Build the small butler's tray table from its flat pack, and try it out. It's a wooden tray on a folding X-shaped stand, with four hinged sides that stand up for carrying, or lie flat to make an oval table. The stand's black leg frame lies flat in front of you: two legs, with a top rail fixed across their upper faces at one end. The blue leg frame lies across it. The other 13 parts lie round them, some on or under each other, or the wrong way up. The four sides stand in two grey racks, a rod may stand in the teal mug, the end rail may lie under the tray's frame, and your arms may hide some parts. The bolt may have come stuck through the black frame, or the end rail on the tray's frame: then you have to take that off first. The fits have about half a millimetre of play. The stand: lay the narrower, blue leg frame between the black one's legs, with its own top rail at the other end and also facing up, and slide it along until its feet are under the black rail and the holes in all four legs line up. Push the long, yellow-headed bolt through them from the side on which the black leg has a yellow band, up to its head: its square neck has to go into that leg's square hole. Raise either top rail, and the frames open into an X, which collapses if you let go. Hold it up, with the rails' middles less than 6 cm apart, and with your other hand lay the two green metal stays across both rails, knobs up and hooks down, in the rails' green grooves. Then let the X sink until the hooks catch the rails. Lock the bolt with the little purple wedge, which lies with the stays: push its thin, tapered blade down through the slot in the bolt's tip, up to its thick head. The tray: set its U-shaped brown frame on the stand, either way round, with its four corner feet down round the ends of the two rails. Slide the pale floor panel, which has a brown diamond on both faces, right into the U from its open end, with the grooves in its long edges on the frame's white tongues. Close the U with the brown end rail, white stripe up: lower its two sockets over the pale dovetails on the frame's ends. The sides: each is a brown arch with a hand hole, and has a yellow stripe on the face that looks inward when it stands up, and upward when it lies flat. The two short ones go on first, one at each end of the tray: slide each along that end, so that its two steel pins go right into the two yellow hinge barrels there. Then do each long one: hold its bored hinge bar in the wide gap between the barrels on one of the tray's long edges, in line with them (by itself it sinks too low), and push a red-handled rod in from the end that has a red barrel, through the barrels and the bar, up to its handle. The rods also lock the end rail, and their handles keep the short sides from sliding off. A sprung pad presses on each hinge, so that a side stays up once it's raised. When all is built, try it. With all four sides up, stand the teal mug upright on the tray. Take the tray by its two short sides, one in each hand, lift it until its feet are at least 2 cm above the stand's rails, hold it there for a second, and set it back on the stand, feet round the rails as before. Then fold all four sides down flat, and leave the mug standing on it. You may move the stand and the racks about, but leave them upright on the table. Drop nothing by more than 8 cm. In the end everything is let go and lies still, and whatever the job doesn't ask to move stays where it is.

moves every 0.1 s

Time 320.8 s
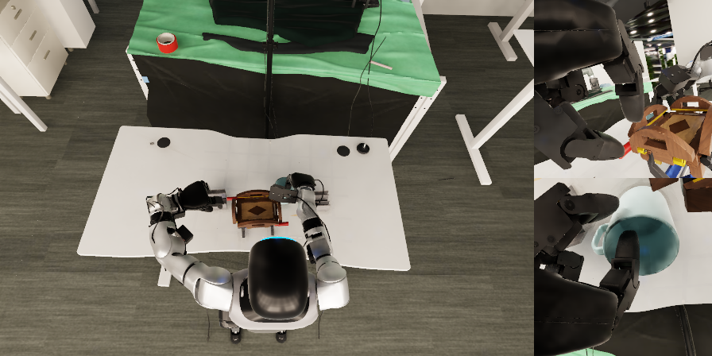C560 R532760382477597494478501597023e550727319 L466735359545584531413549492024e444706313

R496503498 L500501500500501501505
R496502497 L499501500500500501505
R496502498 L500500500500500500505
R496501498 L500499500500500500505
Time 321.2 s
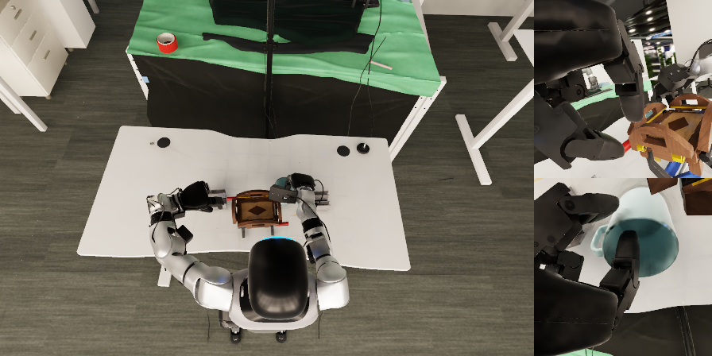C560 R531761382476597493477501597023e550727319 L466736359544585531413548492024e444706313

R497501498 L500498500500500499505
R498501498 L501498500500500499505
L500499500501500499505
L500499501501500500505
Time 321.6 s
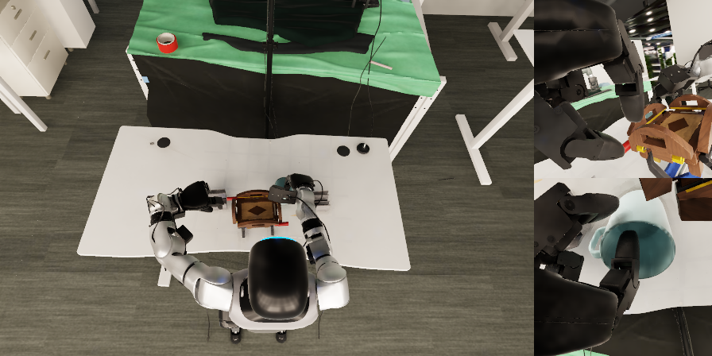C560 R531761382476597493477501597023e550728319 L466735359544584531413549492024e444706313

L500499500501500500505
L500500500500500500505
L500500500500500500505
L499500500500500500505
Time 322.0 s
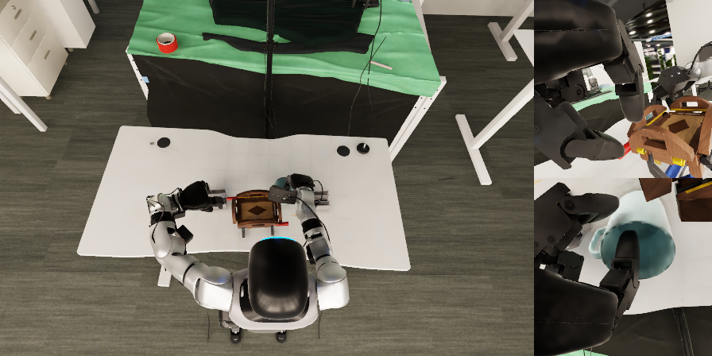C560 R531761382476597493477501597023e550728319 L467735359545584531413549493024e444706313

L499501500500500501505
L499501500499500501505
L499501500499500501505
R500500501501500500476 L499501500499500501505
